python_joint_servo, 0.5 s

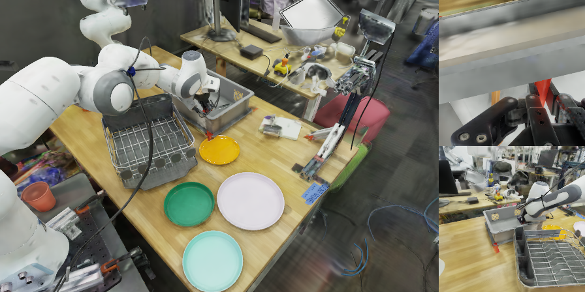R joints 25 75 -5 -53 9 145 21, 779 317 50, 25 13 -96, 7 99 15, 15. Camera 200 -510 822, 44 55 -71, 78 -62 0
arm.servo_j([0.430, 1.314, -0.087, -0.918, 0.157, 2.529, 0.369])
arm.gripper.move(0.015)

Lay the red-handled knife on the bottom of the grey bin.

arm.servo_j([0.428, 1.379, -0.086, -0.845, 0.153, 2.550, 0.375])
arm.gripper.move(0.000)
